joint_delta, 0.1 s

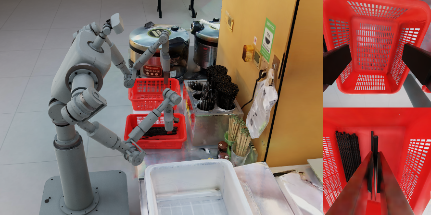R joints 162 -101 -114 -84 16 112 41, 421 -21 96, 9 20 -98, -11 -97 -21, 5. L joints -151 -89 101 -114 -10 140 -17, 456 412 197, 0 -1 -100, 0 -100 1, 88. Camera 168 -1551 1320, 11 82 -56, 99 -13 0

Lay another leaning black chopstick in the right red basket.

R495487498519470485495495 L498499501500500501499499
